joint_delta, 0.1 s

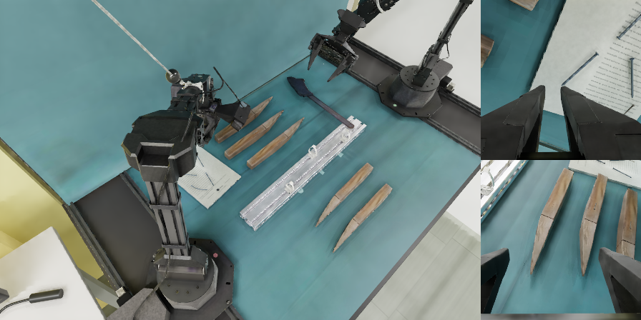R joints -71 1 48 82 73 -150, 200 -192 150, -22 92 -31, 93 29 21, 65. L joints 45 12 16 0 66 104, 266 202 83, -4 4 -100, -52 85 5, 11. Camera -211 496 792, 42 -37 -83, -66 -75 0

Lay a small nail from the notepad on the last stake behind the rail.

R500500500500500500501 L554463546504486653501
